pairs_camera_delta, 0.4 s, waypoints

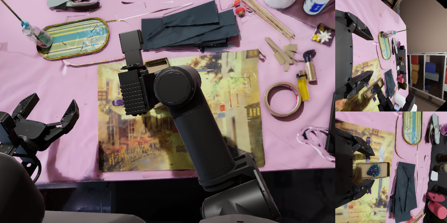R -30 -82 832, 11 -15 98, 98 -17 -14, 89. L -283 -45 775, 25 -76 60, 96 16 -21, 108. Camera 847, -17 -11 -98

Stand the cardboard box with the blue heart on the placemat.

R: position x=+6 y=+0 z=+4 rotation rx=-2.8 ry=+1.7 rz=-0.6 grip=-1
